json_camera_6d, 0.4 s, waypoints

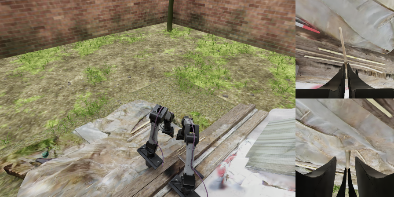R 277 362 1513, -9 75 66, -34 60 -73, 31. L 224 350 1522, 14 81 58, 33 -59 74, 3. Camera 1310, 0 -78 -62
{"right": {"position": [0.277, 0.362, 1.513], "rotation": [0.937, 0.286, -0.198, -0.336, 0.597, -0.728], "gripper": 0.031}, "left": {"position": [0.224, 0.350, 1.522], "rotation": [-0.934, -0.089, 0.345, 0.329, -0.587, 0.740], "gripper": 0.003}}

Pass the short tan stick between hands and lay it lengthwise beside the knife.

{"right": {"position": [0.276, 0.369, 1.514], "rotation": [0.939, 0.278, -0.204, -0.335, 0.590, -0.734], "gripper": 0.032}, "left": {"position": [0.224, 0.350, 1.522], "rotation": [-0.934, -0.089, 0.345, 0.329, -0.587, 0.740], "gripper": 0.000}}
